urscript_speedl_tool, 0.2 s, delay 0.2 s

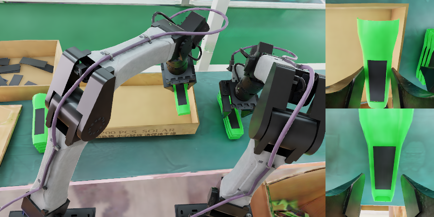R 292 662 450, -3 97 25, 100 1 10, 60. L 108 591 493, 18 89 41, 97 -23 8, 40. Camera 718, 8 82 57, 100 -9 0

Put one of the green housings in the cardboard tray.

speedl(in_tool([0.000, 0.000, 0.000, 0.00, 0.00, 0.00]), a=5) # right
rq_move(78) # right
speedl(in_tool([-0.054, -0.010, 0.105, 0.16, -0.16, 0.03]), a=5) # left
rq_move(172) # left
